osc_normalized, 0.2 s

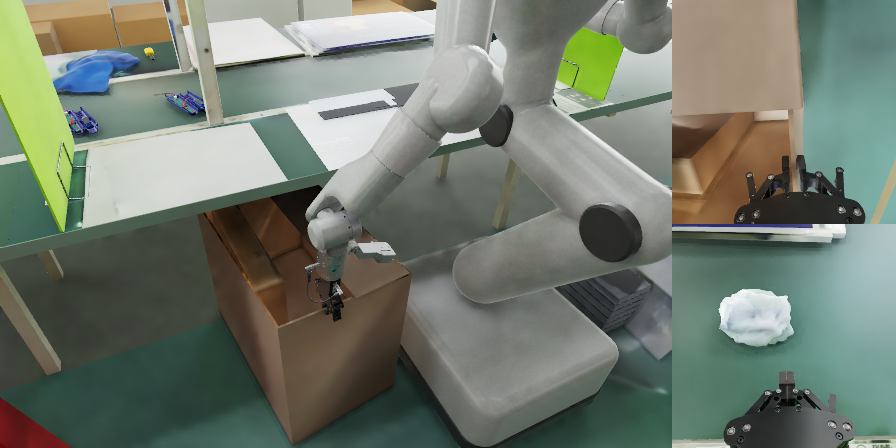R 543 -330 68, 70 0 -71, -1 -100 -1, 0. L -85 530 -227, 15 0 -99, -99 -6 -15, 9. Camera -718 807 553, 71 -33 -62, -42 -91 0

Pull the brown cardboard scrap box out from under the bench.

[0.101, 0.004, -0.138, -0.008, -0.003, 0.039, 1.00, 0.006, -0.005, 0.027, -0.024, -0.008, 0.003, 0.39]
